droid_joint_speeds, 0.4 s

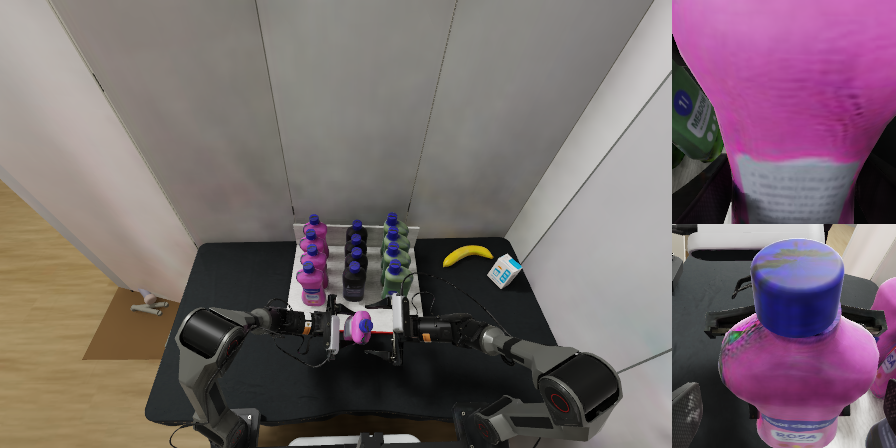R joints 24 81 -26 -78 -49 24, 200 -37 185, 18 90 -39, 95 -6 29, 99. L joints -27 103 -36 73 -54 -10, 227 -3 130, 7 -91 -42, -96 5 -27, 65. Camera -115 41 975, 65 0 -76, -2 -100 -2

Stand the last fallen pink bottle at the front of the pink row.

[0.23, 0.22, -0.09, 0.37, 0.09, -0.25, 0.00, 0.00, 0.00, 0.00, 0.00, 0.00, 0.00, 0.74]
